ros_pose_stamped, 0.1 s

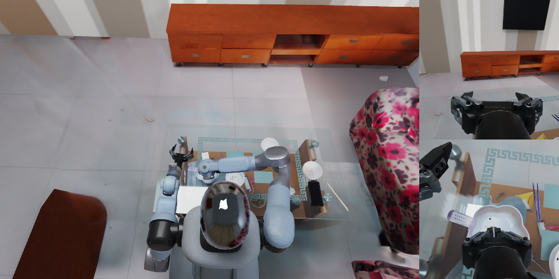R 420 73 21, 29 5 -95, 17 -99 0, 5. L 537 205 147, 95 -16 -28, -16 -99 0, 103. Camera -97 42 1384, 48 1 -88, 3 -100 1
right_pose: {position: {x: 0.4205, y: 0.0728, z: 0.0212}, orientation: {x: -0.985, y: -0.085, z: -0.149, w: 0.015}}
right_gripper: {position: 0.0051}
left_pose: {position: {x: 0.5374, y: 0.2048, z: 0.1466}, orientation: {x: 0.796, y: -0.067, z: 0.599, w: 0.048}}
left_gripper: {position: 0.1034}

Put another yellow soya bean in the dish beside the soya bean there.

right_pose: {position: {x: 0.4195, y: 0.0720, z: 0.0154}, orientation: {x: -0.985, y: -0.085, z: -0.149, w: 0.014}}
right_gripper: {position: 0.0026}
